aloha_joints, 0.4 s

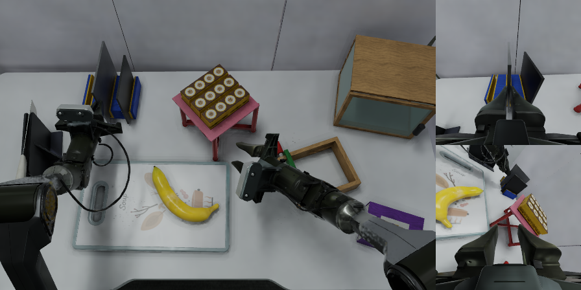R joints 32 102 -45 -33 -27 -27, 363 -26 156, 61 65 -45, 71 -20 67, 36. L joints 5 118 -51 10 -46 -4, 510 318 106, 95 -4 -32, -4 -100 0, 5. Camera 5 4 999, 41 2 -91, 2 -100 -2
[0.087, 2.063, -0.892, 0.167, -0.808, -0.078, 0.05, 0.550, 1.784, -0.791, -0.575, -0.473, -0.473, 0.36]

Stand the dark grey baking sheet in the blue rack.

[0.087, 2.070, -0.892, 0.164, -0.816, -0.074, 0.00, 0.693, 1.822, -0.952, -0.854, -0.189, 0.201, 0.50]
